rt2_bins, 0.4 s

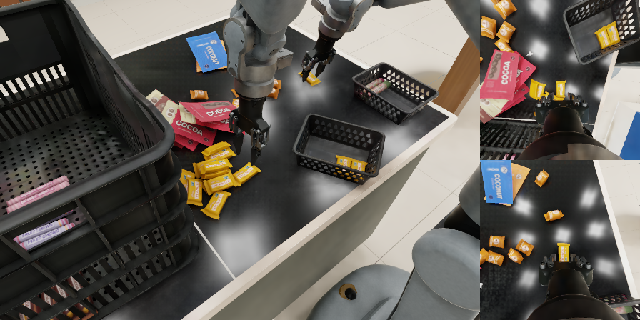R 614 -167 12, 24 -3 -97, -14 -99 0, 47. L 433 232 66, -5 10 -99, -99 -12 3, 46. Camera 51 535 626, 52 -39 -76, -60 -80 0

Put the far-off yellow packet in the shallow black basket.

0 132 129 131 129 126 128 139 128 128 128 128 128 128 141
